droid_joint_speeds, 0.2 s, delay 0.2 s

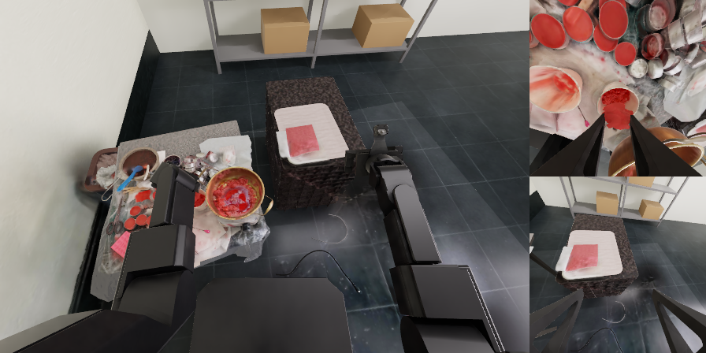R joints -5 10 0 -86 -1 1 34, 603 -280 210, 83 -9 -54, -1 -99 15, 99. L joints 16 0 8 68 22 52 -67, 519 262 84, 14 -9 -99, 88 -44 16, 35. Torso joints 80. Base. Camera 219 24 730, 50 0 -87, 0 -100 0

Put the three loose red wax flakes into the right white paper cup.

[0.00, 0.00, 0.00, 0.00, 0.00, 0.00, 0.00, 0.01, 0.04, 0.00, 0.06, -0.12, 0.09, -0.10, 0.19, 0.69, 0.000, 0.000, 0.000, 0.00]
